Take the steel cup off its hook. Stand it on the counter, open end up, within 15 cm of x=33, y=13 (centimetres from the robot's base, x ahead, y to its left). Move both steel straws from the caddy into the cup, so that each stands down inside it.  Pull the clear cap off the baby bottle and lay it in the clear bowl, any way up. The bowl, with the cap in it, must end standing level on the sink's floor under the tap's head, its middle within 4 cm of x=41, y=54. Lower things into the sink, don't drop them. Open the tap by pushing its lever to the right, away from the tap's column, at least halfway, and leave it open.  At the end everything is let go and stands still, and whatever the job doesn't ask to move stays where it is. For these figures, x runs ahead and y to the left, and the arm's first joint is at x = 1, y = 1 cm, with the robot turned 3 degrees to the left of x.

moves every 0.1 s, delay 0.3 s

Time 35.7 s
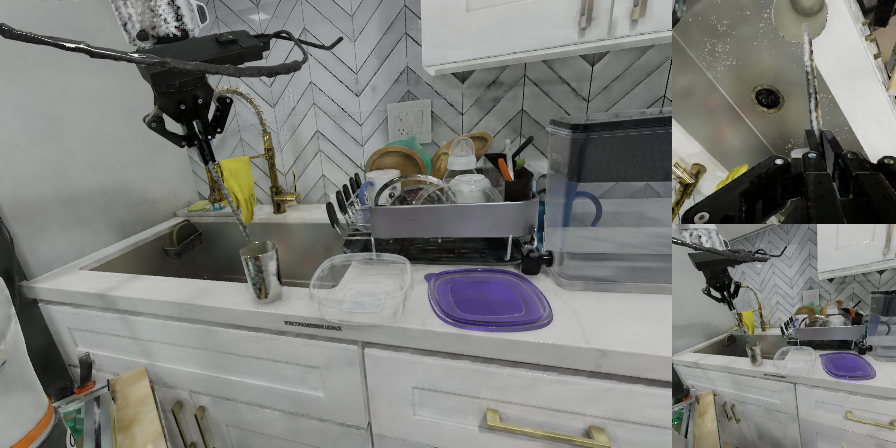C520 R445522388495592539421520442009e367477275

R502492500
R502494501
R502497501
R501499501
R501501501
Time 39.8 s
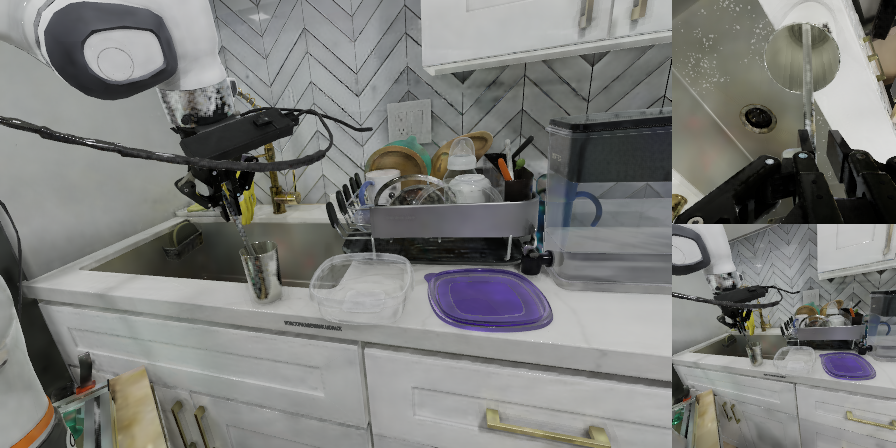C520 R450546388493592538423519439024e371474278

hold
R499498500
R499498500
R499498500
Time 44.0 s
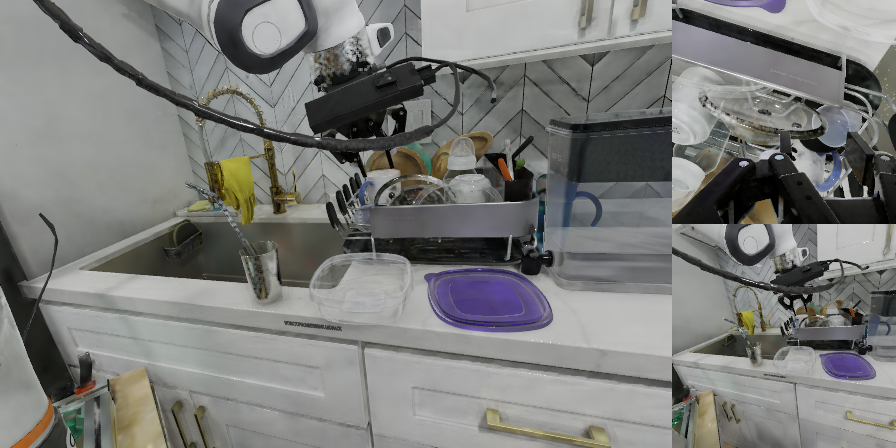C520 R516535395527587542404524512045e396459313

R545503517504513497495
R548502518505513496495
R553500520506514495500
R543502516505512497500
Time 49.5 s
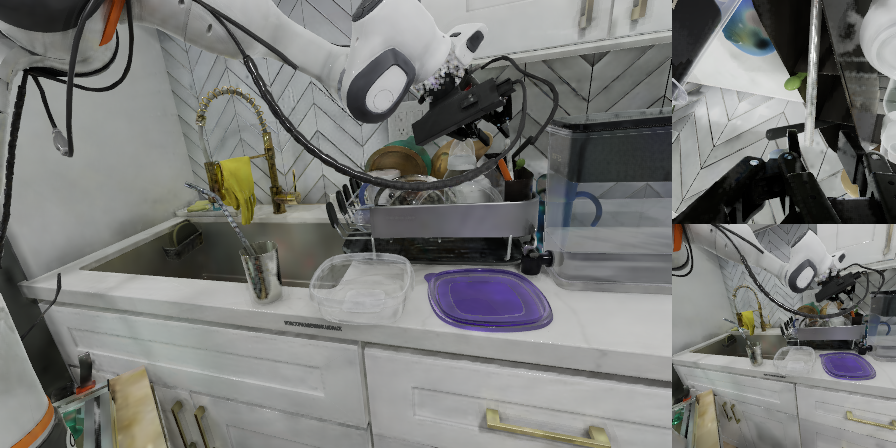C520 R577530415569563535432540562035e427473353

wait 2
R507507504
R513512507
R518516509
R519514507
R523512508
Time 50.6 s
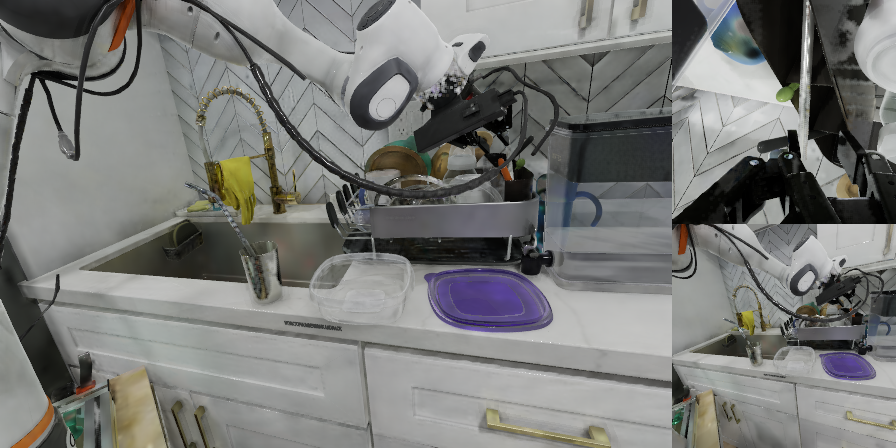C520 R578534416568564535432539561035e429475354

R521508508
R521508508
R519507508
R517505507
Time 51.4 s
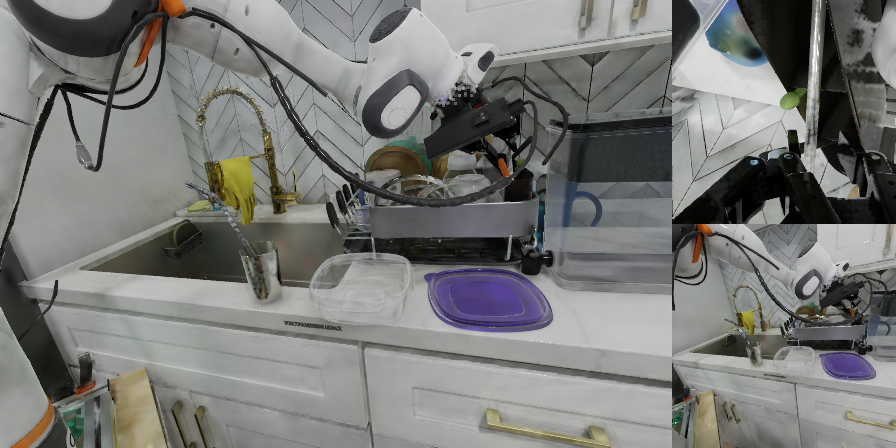C520 R583537418569563535432540562035e433479357

R511502504501500500465
R508501504500500499468
R505499503500500499478
R501498502500500500487
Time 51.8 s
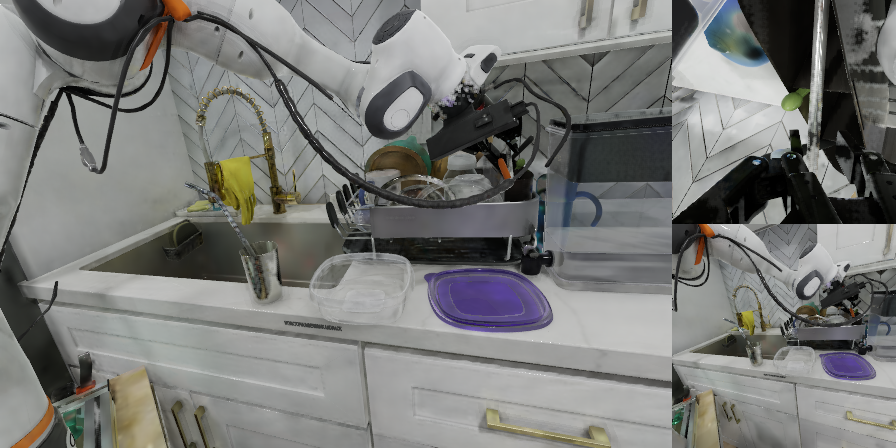C520 R584538419569563535432540562027e434480357

R499499501500500500491
R498500500500500500491
R498500499500500500491
R498500499
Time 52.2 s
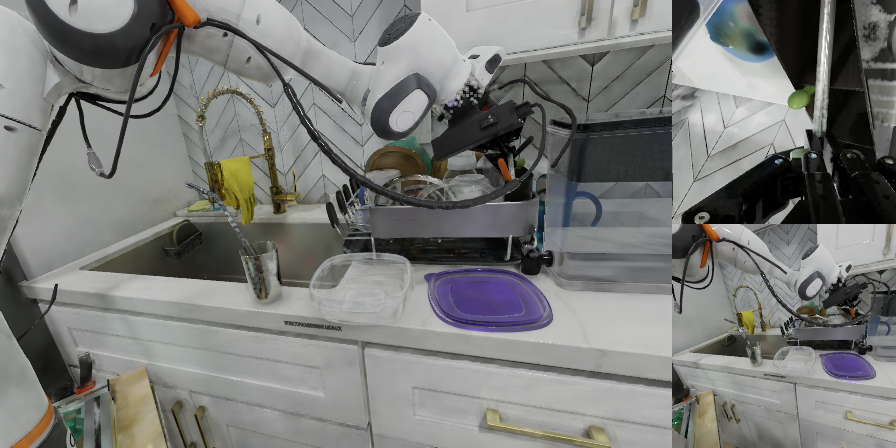C520 R586538420569563535432540562009e436482358

R498500499
R498500499
R498500499
R498500499
R498500499
R498500499
R498500499
R498500499
R498500499
R498500499
R498500499
R498500499
R498500499
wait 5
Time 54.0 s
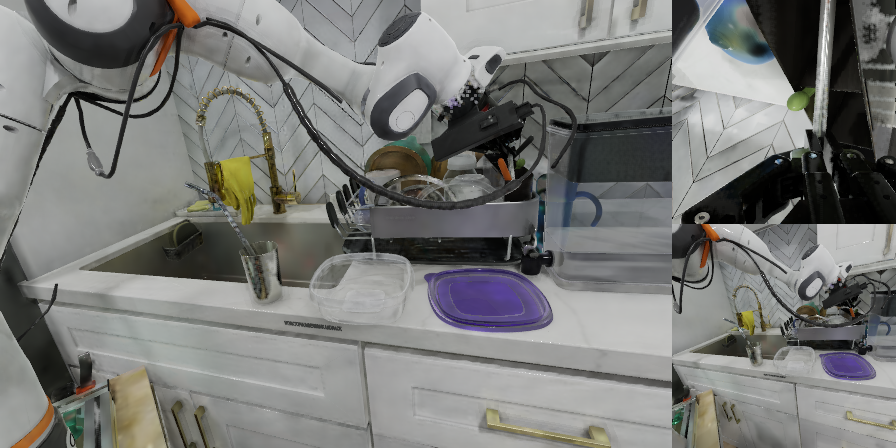C520 R586538419569563535432540562009e436482358

hold
hold
hold
hold
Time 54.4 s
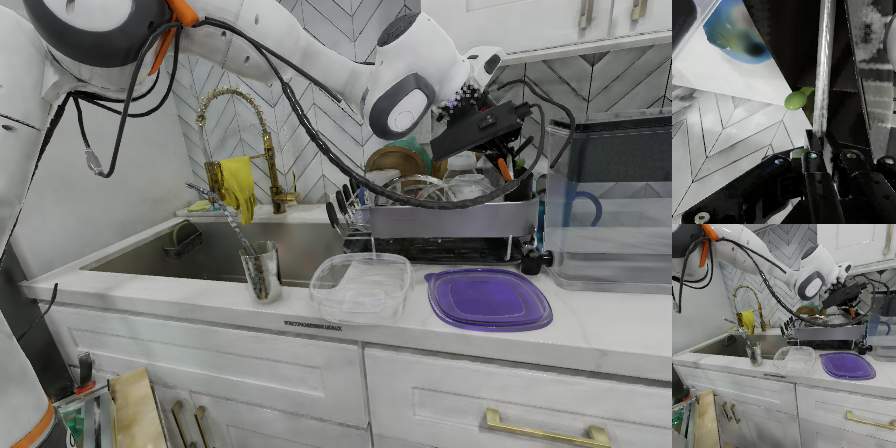C520 R585538420569563535432540562009e436481358

R503487497508502500491
R506475495515504501491
R508460491521506501491
R511449487523507502491
R510441485524507501491
R508436485524506500491
R498434484522504497491
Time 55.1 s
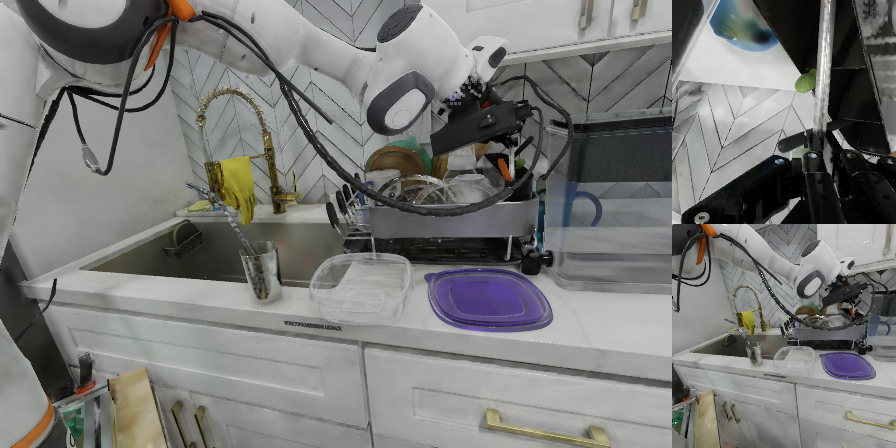C520 R587531418571558540435530570009e436480355

R489433483521503495491
R476438483518500495491
R464444482516498495491
R455462484510494497491
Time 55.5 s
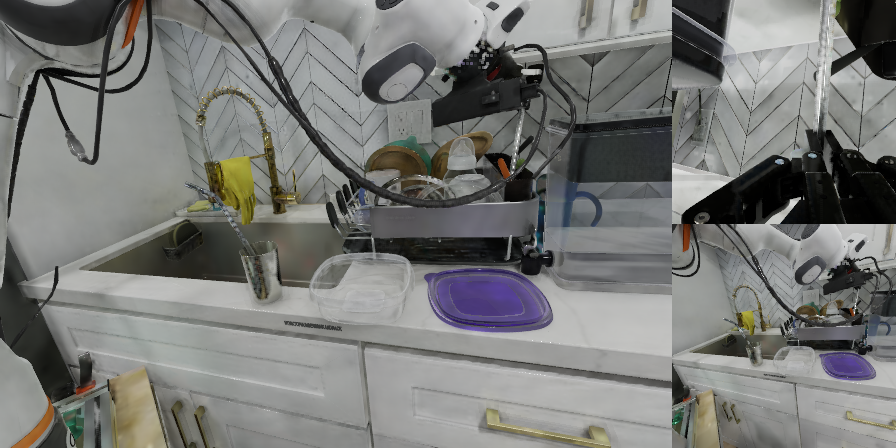C520 R587510412575544549441511580009e432474347

R449478486506491498491
R447491489503488500491
R445498491501486501491
R445499491501485501491
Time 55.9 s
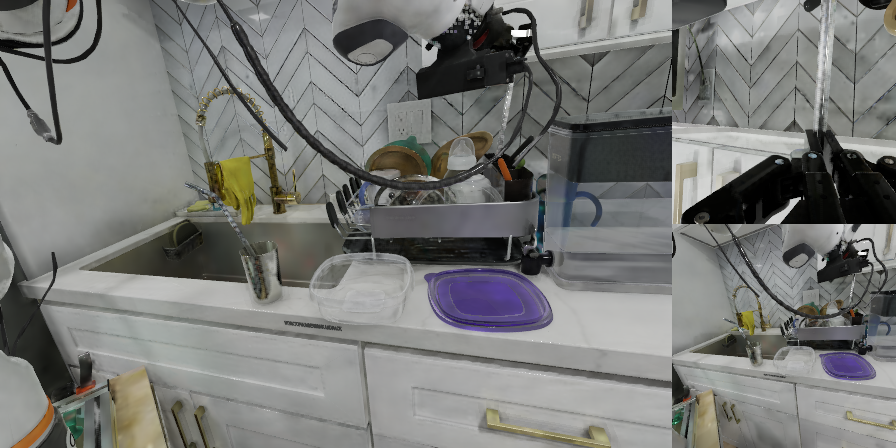C520 R579496409576533555440503580009e425468341

R445499492501485501491
R458498493501489501491
R458498493501489501491
R457498493501488501491
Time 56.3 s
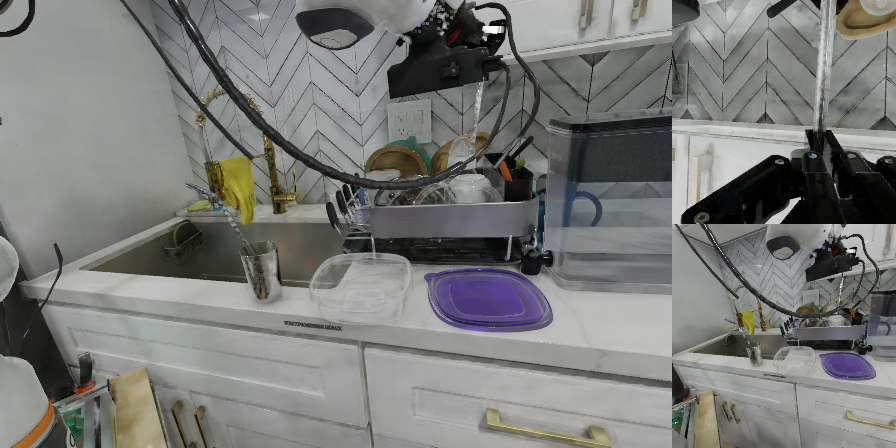C520 R564495407570532564432502573009e413462334

R452498492501486501491
R464497492501489500491
R462496491501489500491
R459497492501488500491
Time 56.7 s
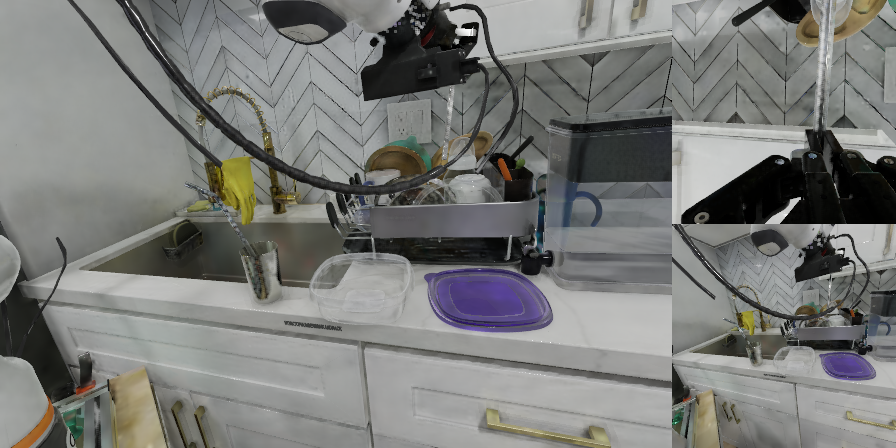C520 R551495406562532571424501565009e404459329

R453498492501486501491
R464498492501489501491
R462499491501489500491
R459501491500488500491
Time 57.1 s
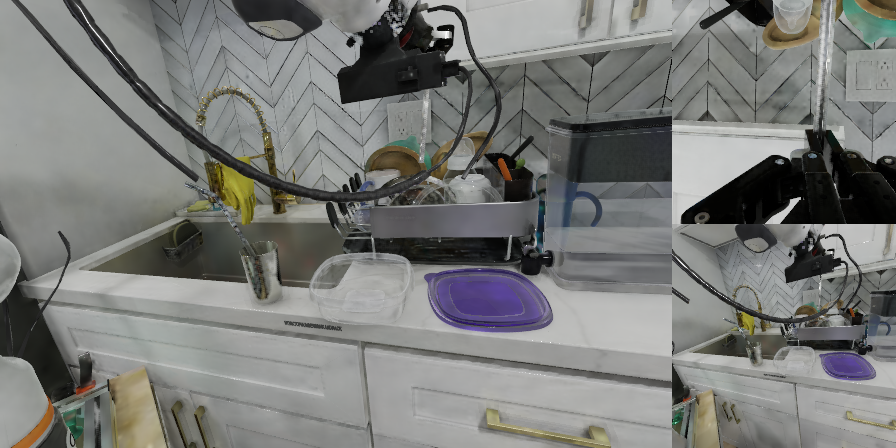C520 R538495405553531579417501556009e394458324

R453503491500486500491
R465502491499489501491
R463502491500488501491
R460503491500486500491
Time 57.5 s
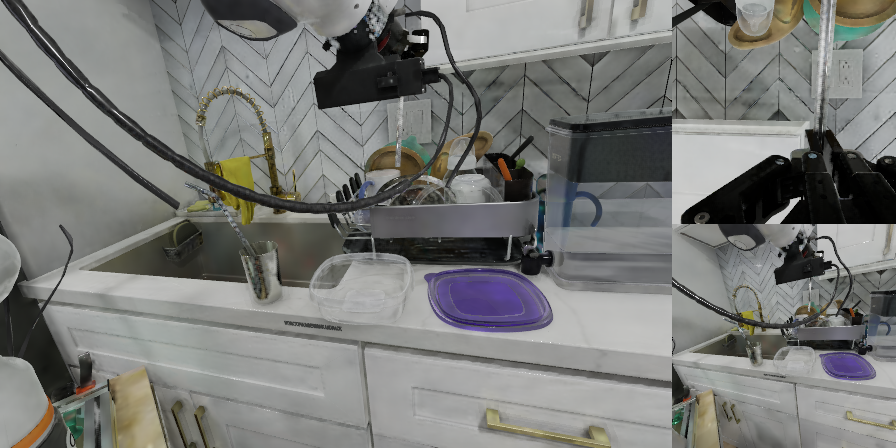C520 R528495404546530584412500548009e387458320

R454505491500484500491
R451507490500484500491e475505490
R449508489500483500491e476505490
R448509489500483500491
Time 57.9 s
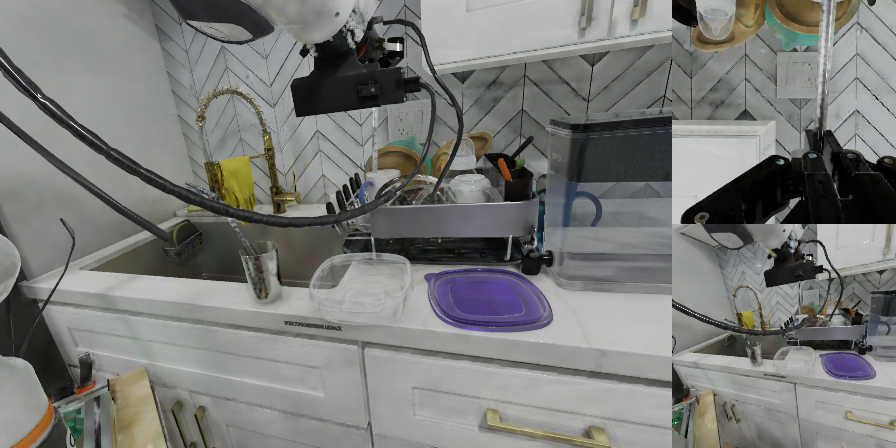C520 R515497403534529589407499536009e380459316

R464506490499488500491
R465507489499488500491
R462509489499486501491
R456512489500484501491
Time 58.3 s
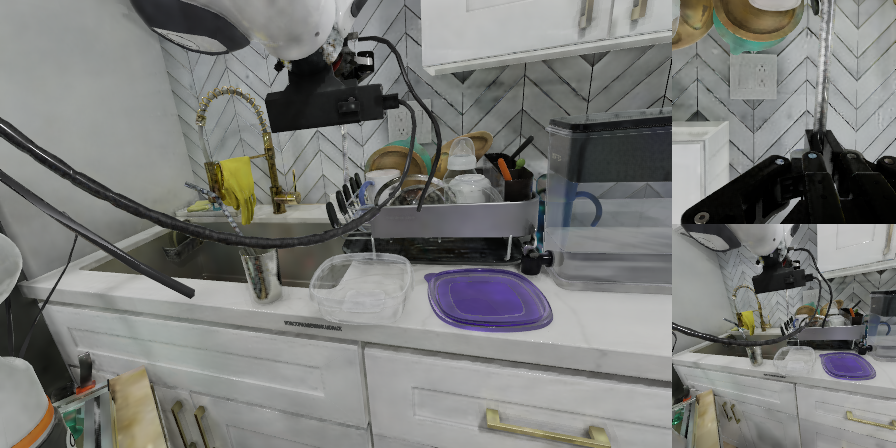C520 R502500402522527594403499523009e374460313

R468509489499488501491
R467510489499488500491
R463511489499486500491
R457513489500484500491
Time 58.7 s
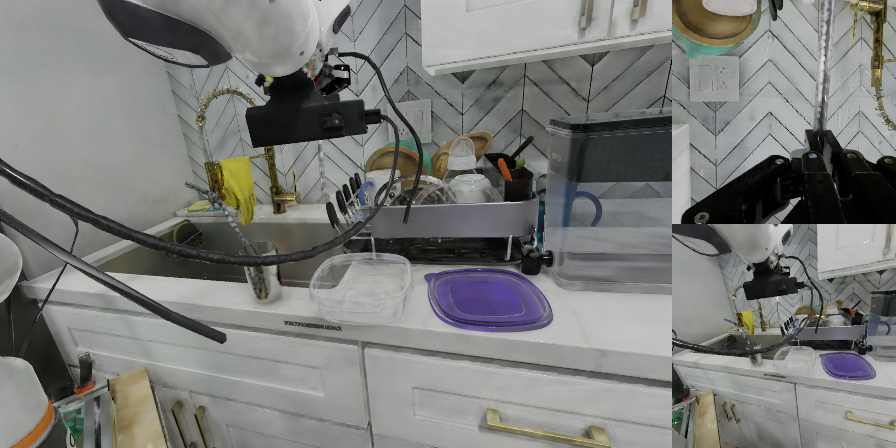C520 R491503401510526596401499510009e370461311

R468510489500487500491
R467511489500487500491
R464512489500485501491
R460513490500484501491
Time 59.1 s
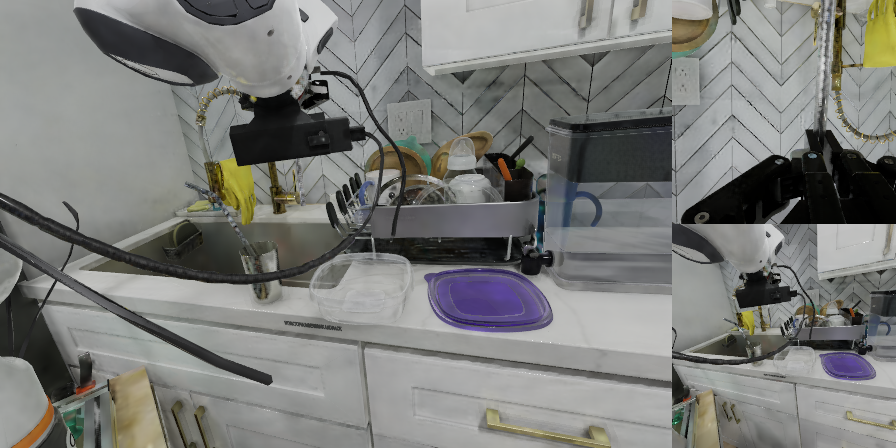C520 R480507399498525597400500498009e368462309

R469510491499487501491
R472509491499489500491
R475507491499490500491
R477506491499490500491
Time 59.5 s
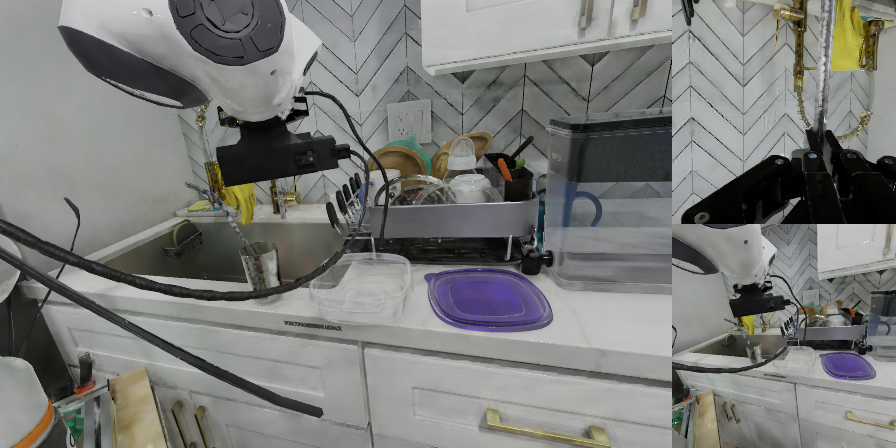C520 R468511398483522596401500483009e367463307

R480505491499491501491
R484504492498492501491
R487503492498493501491
R489502492498494501491
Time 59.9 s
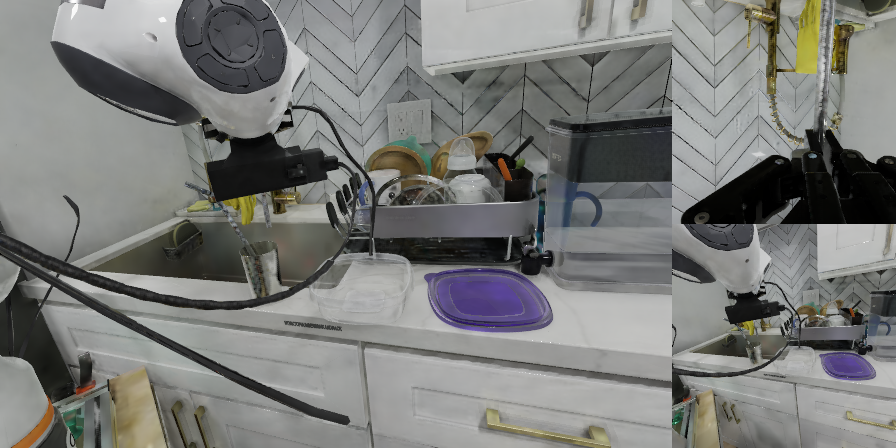C520 R461514397476521595403501475009e367463306

R490502492498494500491
R491502492498495500491
R491502492498495501491
R494500492498496501491
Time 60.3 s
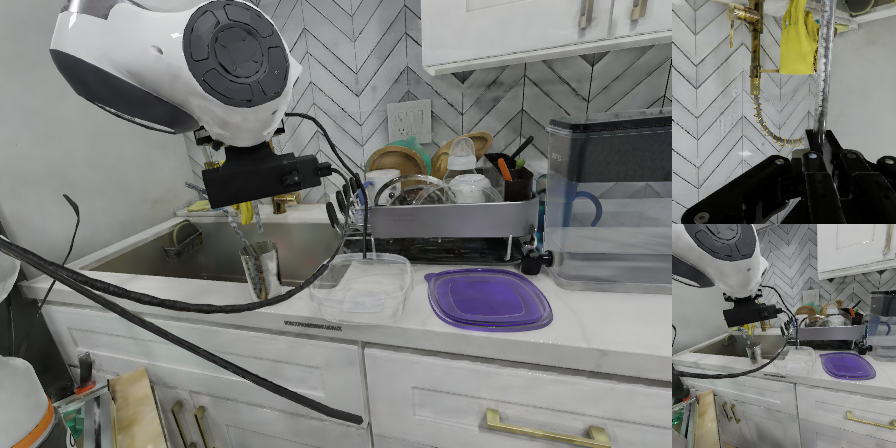C520 R457515397472521594404501471009e367463306

R496499492498496501491
R498498493498497501491
R499498493497497501491
R500498493497498501491
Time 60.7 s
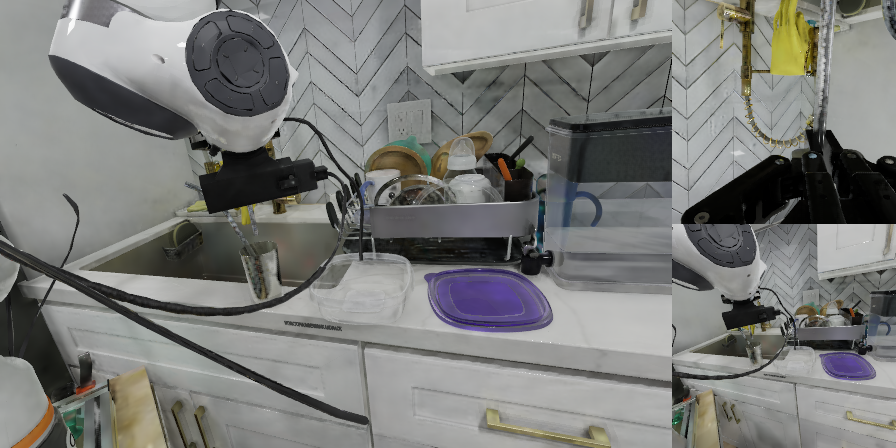C520 R455516397469521593405501468009e367463305

R500498493497498501491
R502497494
R503496496
R503496499
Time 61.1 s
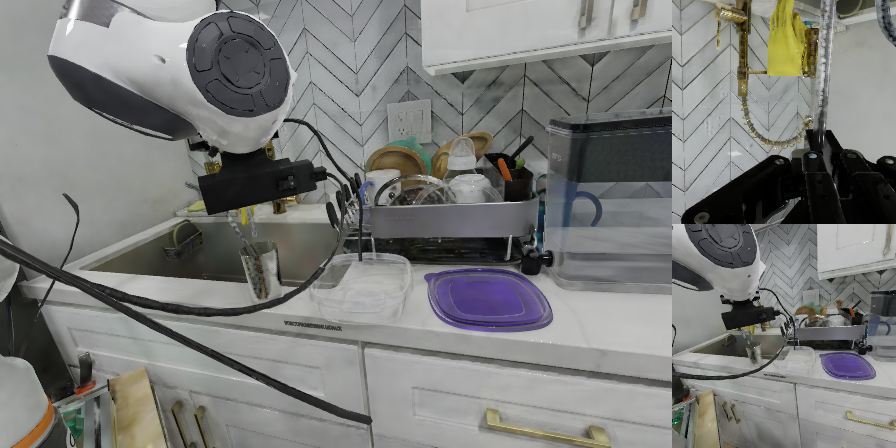C520 R454517396468521592406501467009e367464305

R502498500
hold
hold
R501501501
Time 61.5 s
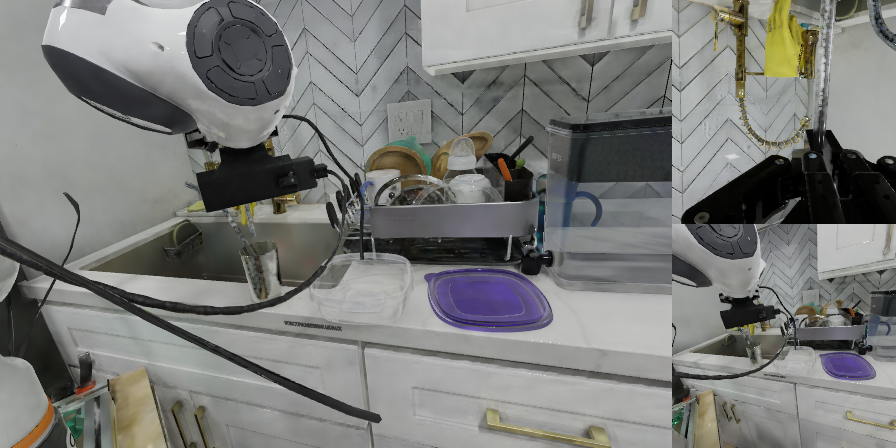C520 R454516394467522592406500466009e367464305

R501501501
R501511499
R501521498
R501531496
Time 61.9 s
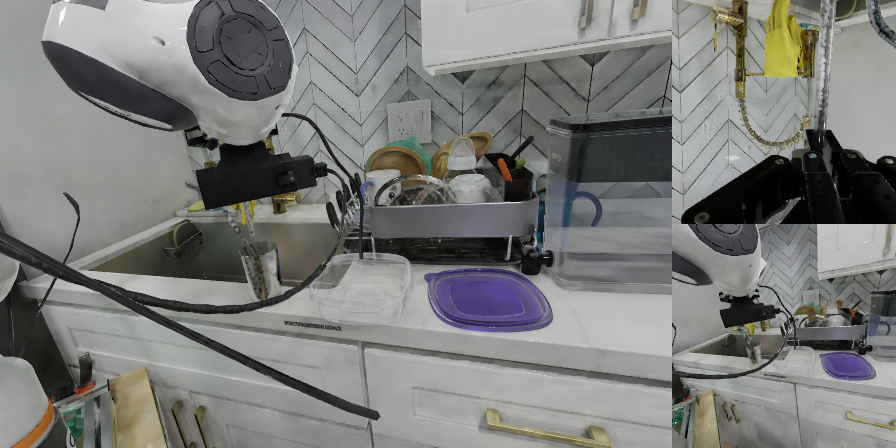C520 R454516394467523592406500466009e367463305

R501537495
R501540494
R501541493501500497491
R502540493501501497491
R503538494501501496491
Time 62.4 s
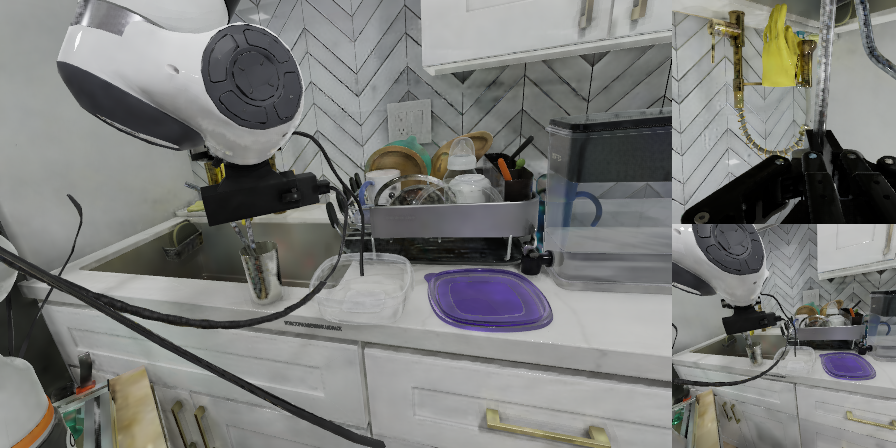C520 R454524393465523591406497465009e371462306

R504535494501502497491
R503526496501502497491
R503523496501502497491
R503520497500502496491
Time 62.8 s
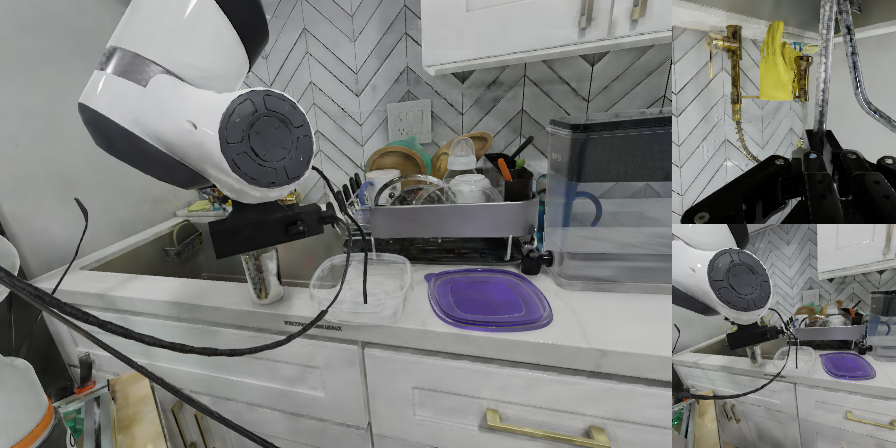C520 R454532392465522591407497464009e375461308

R502519497500502496491
R502519497500502496491
R502518496501502497491
R502518496501502497491
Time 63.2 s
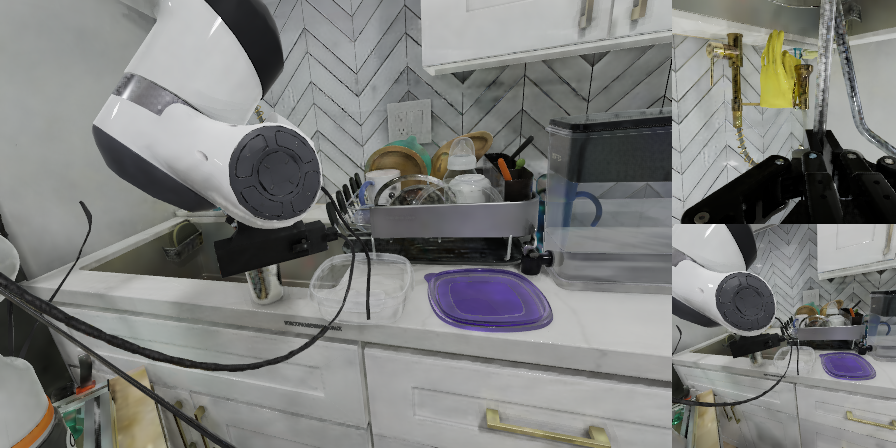C520 R455537391465522591407497464009e379460309

R501518496501502497491
R501516497500501497491
R500513498500501497491
R500510499500501496491
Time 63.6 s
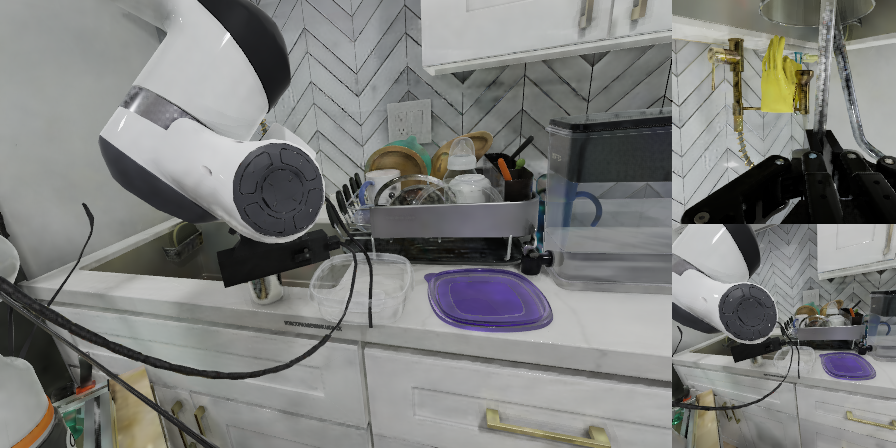C520 R456540390465522591407497465009e381459310

R501507499501502496491
R501506499501502496491
R501506499500502497523
R501506499500502497523
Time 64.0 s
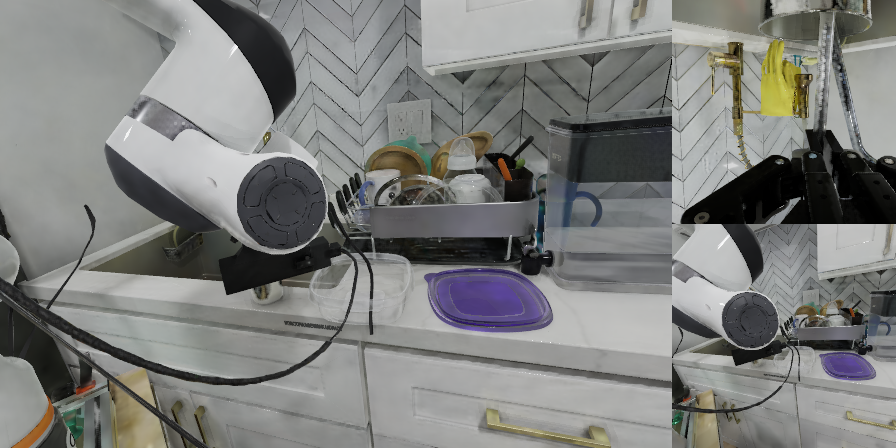C520 R456542390465522591407497464009e383459311

R500505499500502497523
R499504499501501498514
R499501500501501499505
hold
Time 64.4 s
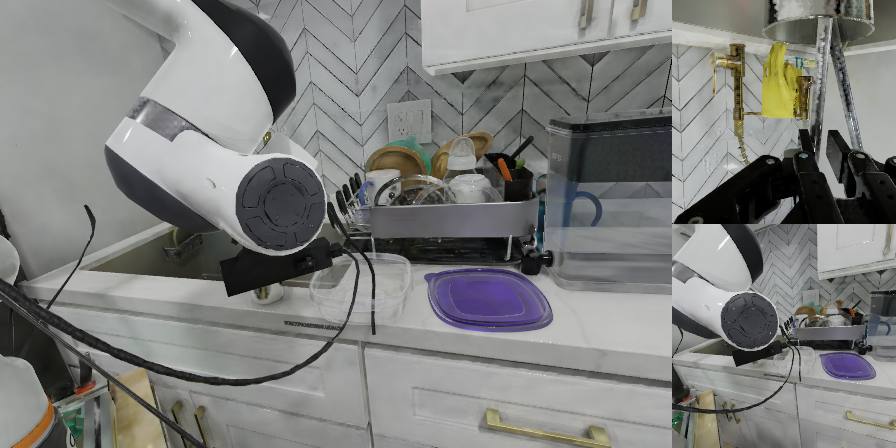C520 R456543390465523591406499465023e383459311

R500498501
R500497501
R500497501
R500497501
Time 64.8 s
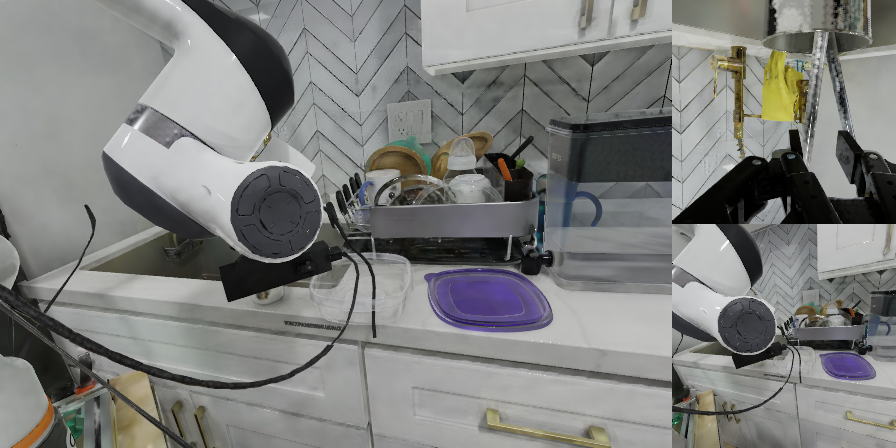C520 R456544390466523591406500465033e383459311

R500498501
hold
hold
hold
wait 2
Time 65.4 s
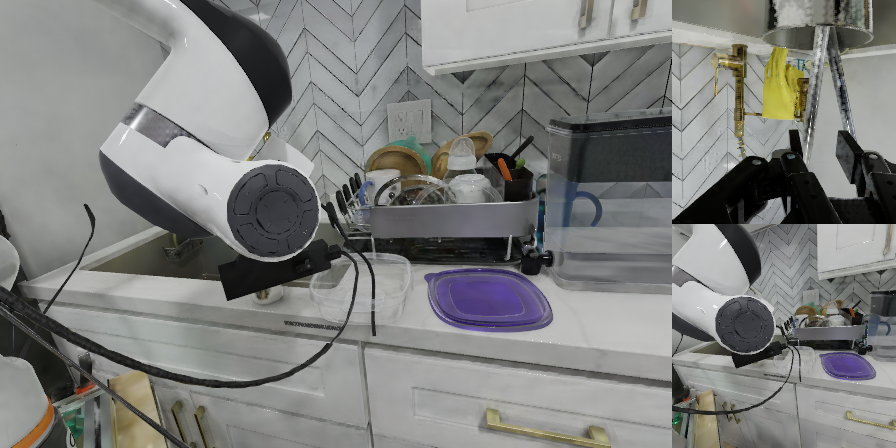C520 R455544390467523591406501466033e382459310

R506480496
R511460491499501501500
R524455493497503502510
R533457496495504502510
R531469499495503503508
R536483504493503504513
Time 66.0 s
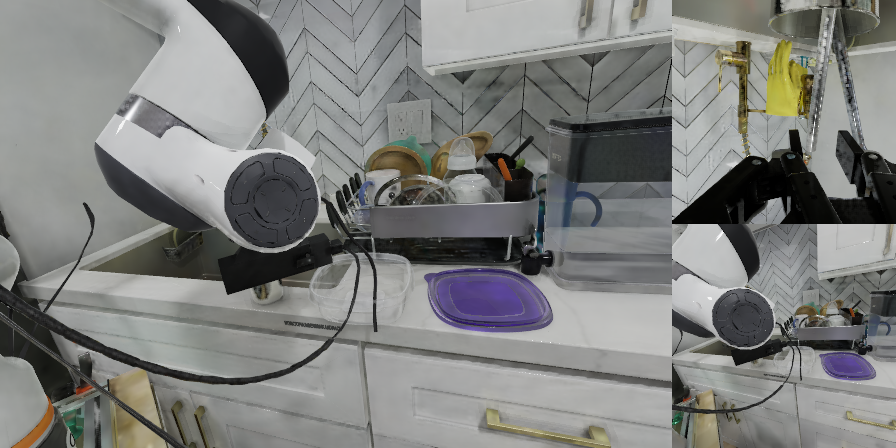C520 R459538389469523592405500468035e380460309

R541495509492504504513
R549501513491505505513
R541504513493503505500
R543505515493503505512
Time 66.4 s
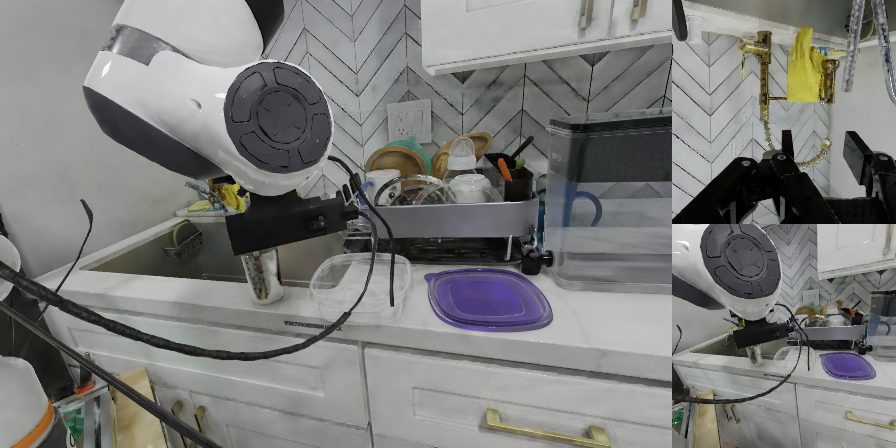C520 R466529389474526593404499473047e378460309

R547505516493504505512
R552504518492505505509
R542504516493503504500
R543504518493504504510
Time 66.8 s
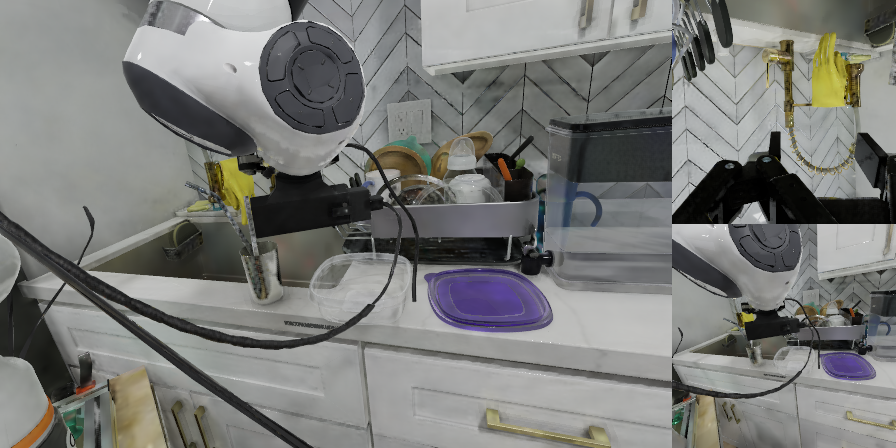C520 R479528391480531593402494480067e384459312

R546505519493505504510
R551504521492507504507
R541504518494505504500
R542505520494505503506
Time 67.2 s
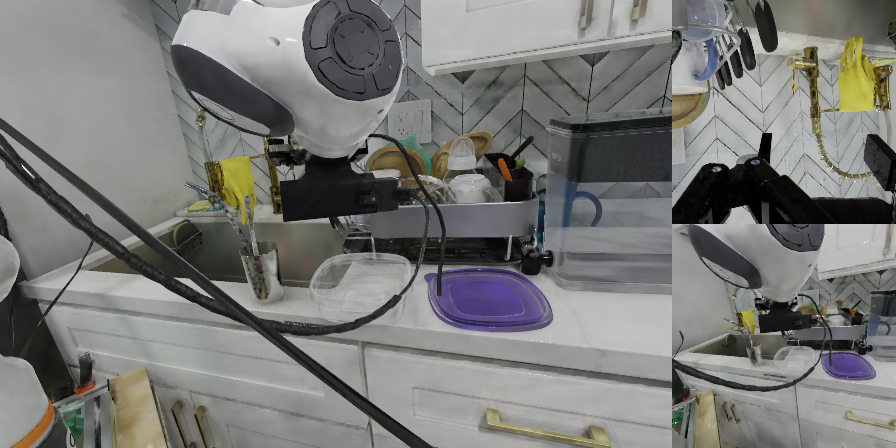C520 R490528394485535592401491488078e391458316

R544506522493507503507
R550506524493509503506
R552505528492511503500
R553505529492511502500
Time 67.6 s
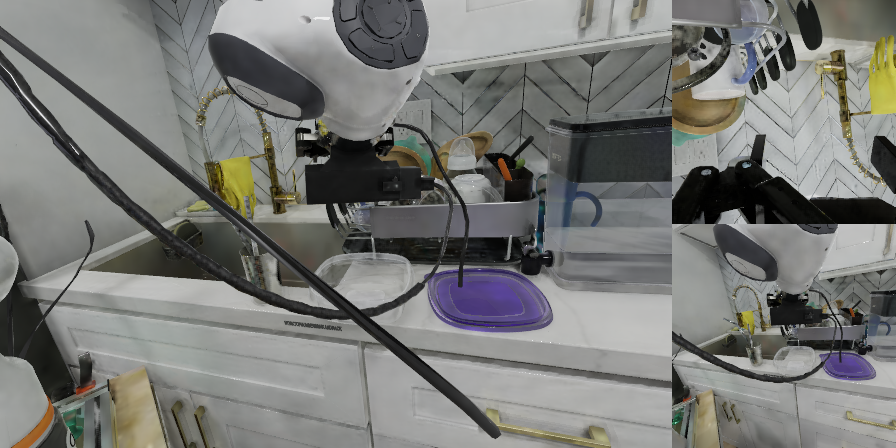C520 R500528397491539592401489495082e396458318

R552506530492512502500
R552506531493513501500
R552507532493514501500
R551508532493514501500
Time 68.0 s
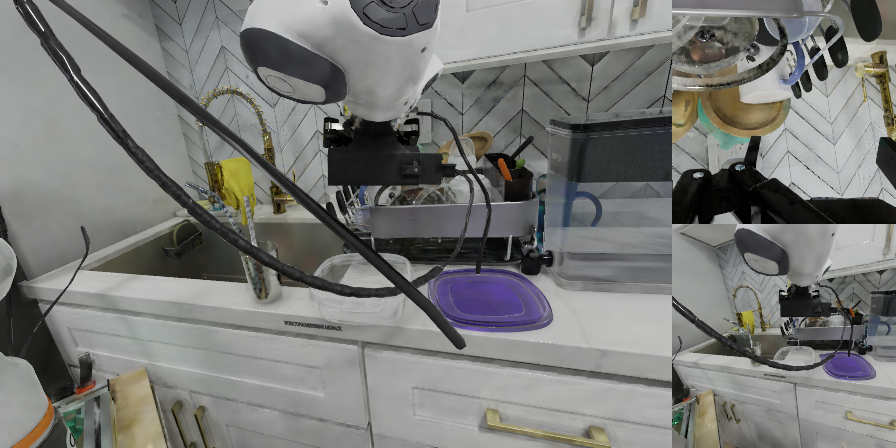C520 R513527402502545589401488509084e400459322

R551508533493514500500
R552508534493515500500
R551508534493515500500
R551509534493515500500
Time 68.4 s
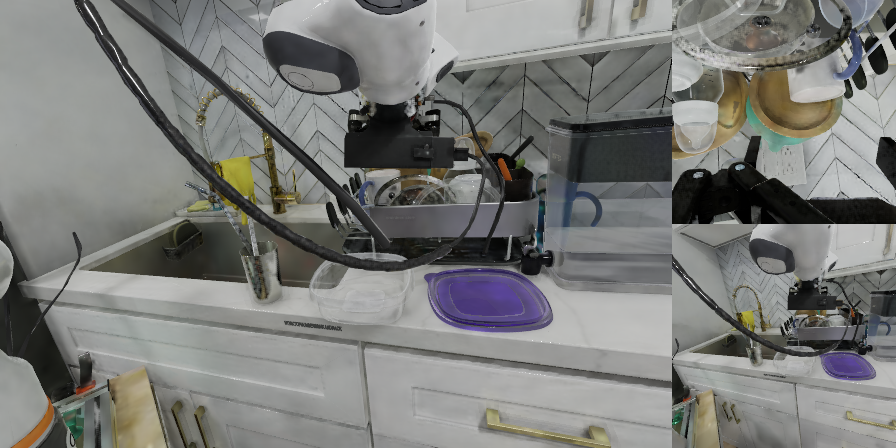C520 R526527408516551585404490525084e405459326

R551509534493515499500
R549510532492513499500
R539511527493509500500
R535511524494508500500
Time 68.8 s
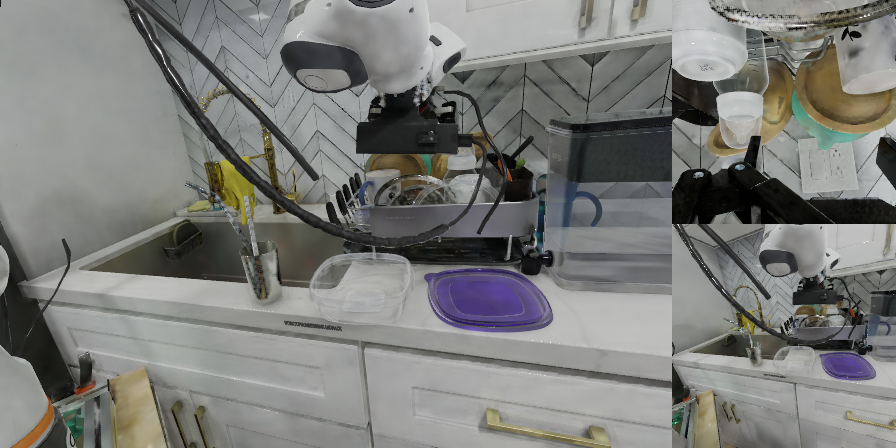C520 R539526415532555578410492542084e410461331

R532511521495507500500
R530511520495506500500
R526511520495505500500
R523511519495504500500
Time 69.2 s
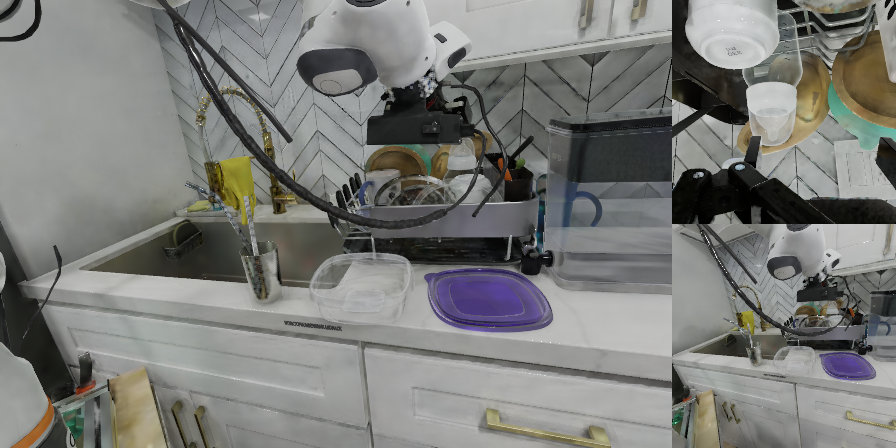C520 R549526421541558571415495553084e416463337

R520511518495503500500
R518511516496503500500
R518511515496503500500
R517511515496502500500
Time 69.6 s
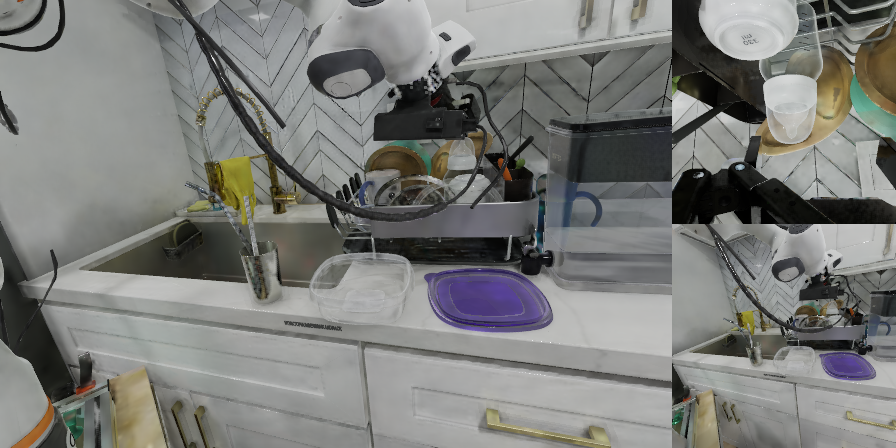C520 R555526424546559566419497559084e420465340

R516511514496502500500
R514511513496501500500
R511512511496500500500
R509512510496499500500
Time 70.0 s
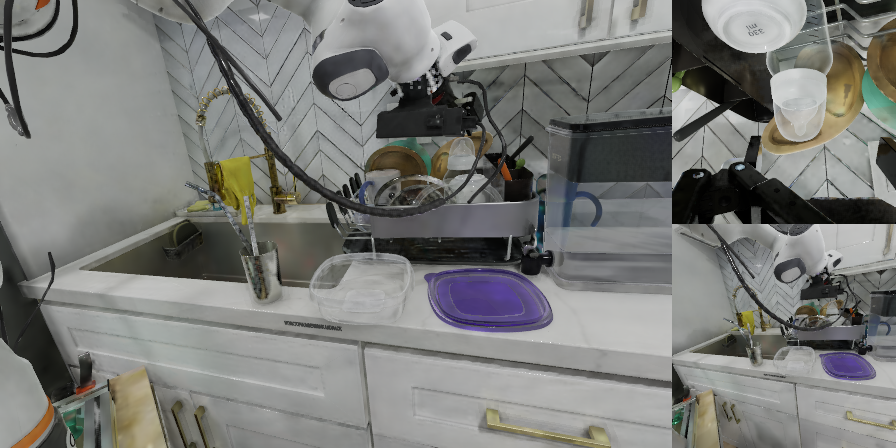C520 R557526425549560564422498562084e421466342

R508512509497499500500
R508512508497499500500
R507512509497499500500
R507511508
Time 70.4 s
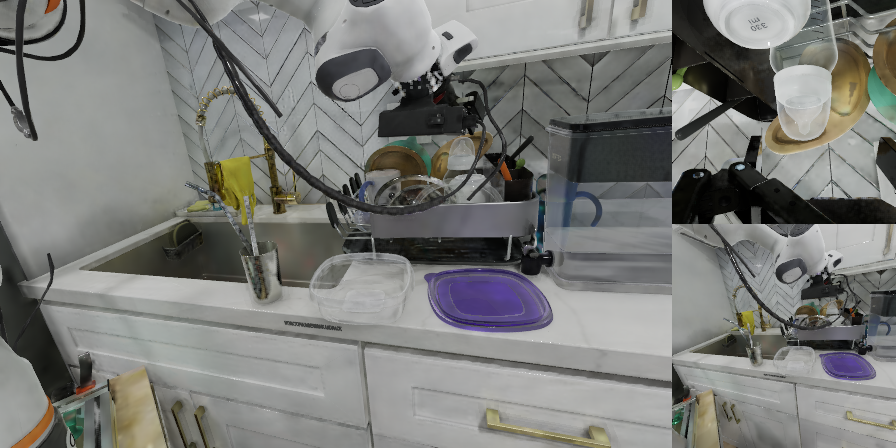C520 R558526426549560563422498563084e422467343

R505508506
R503503503
hold
R500497499
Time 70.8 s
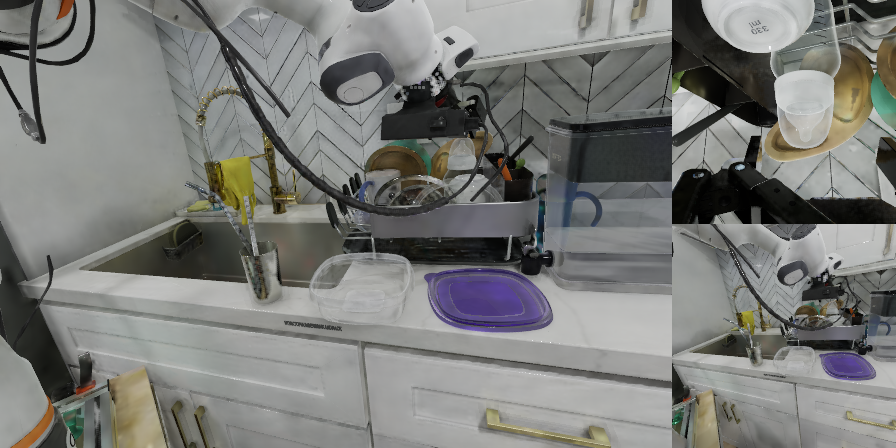C520 R560529428549562562422500562084e424468344

R498497498
R497499499
R497500499
R497500499
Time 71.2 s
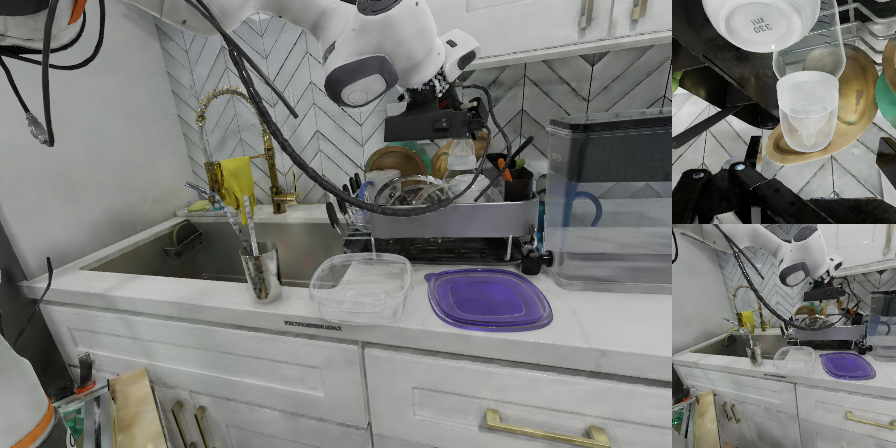C520 R561529428549562561422500562084e425469345

R497500499
R497500499
R497500499
R497500499
R497500499
R497500499
R497500499
R497500499
R497500499
R497500499
R498500500
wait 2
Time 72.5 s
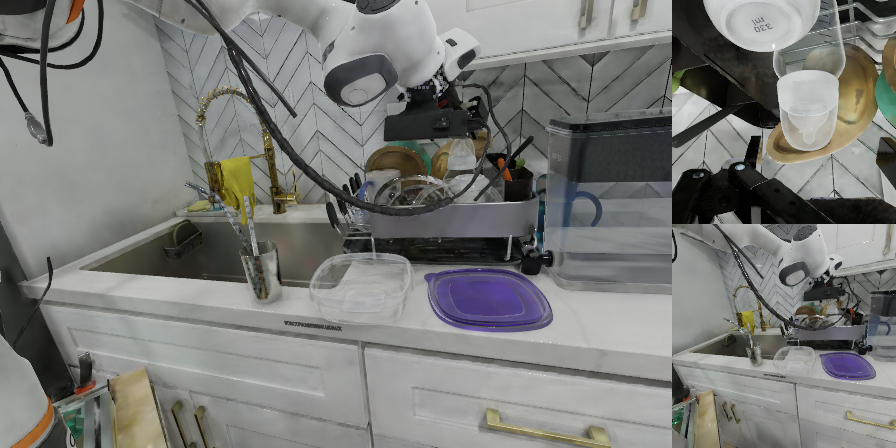C520 R561529428549562561422500563084e425469345

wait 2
R506508508
R512515515
R518520520
R523522523
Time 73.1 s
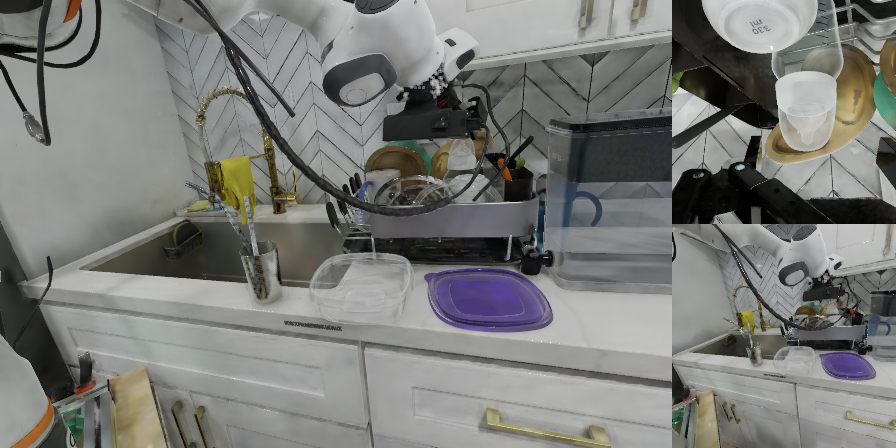C520 R560529428549562562422500562084e424469345

R527519523
R525513518
R525509516
R523507514502502498500
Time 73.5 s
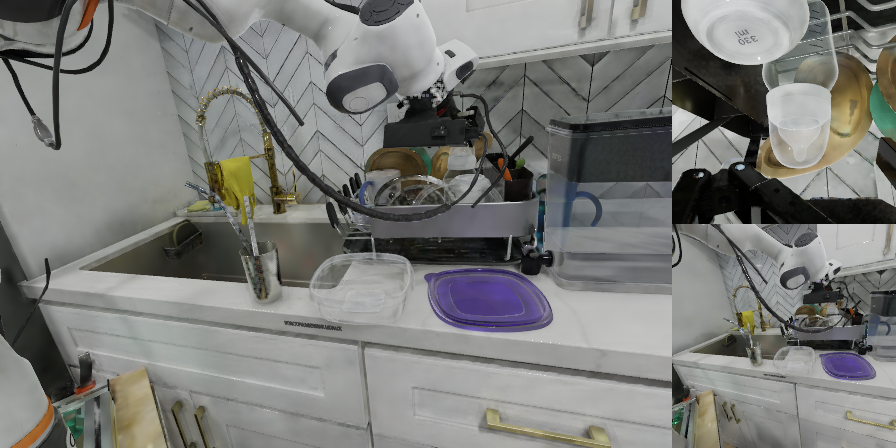C520 R561534431547563562421499561084e427470347

R522506514502502498500
R521506514502502498500
R520506513502502498500
R520506513502502498500
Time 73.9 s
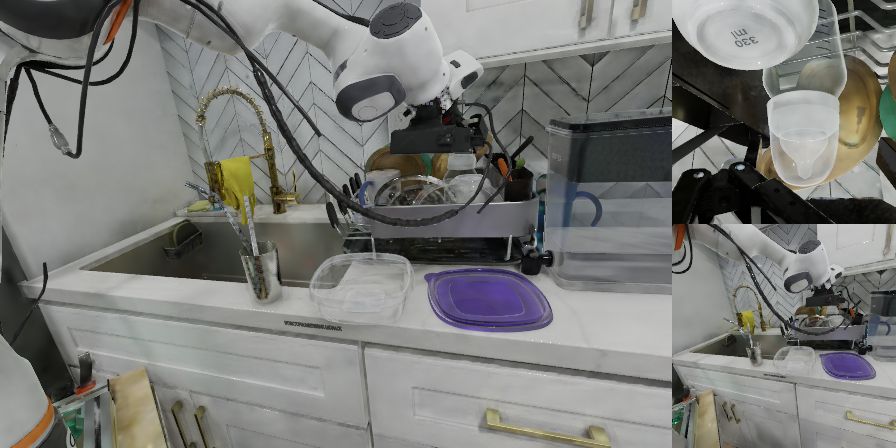C520 R564537435547564561421499561084e430474350

R520507512502502498500
R518505511502502498500
R517504509502502498500
R516502507502502498500
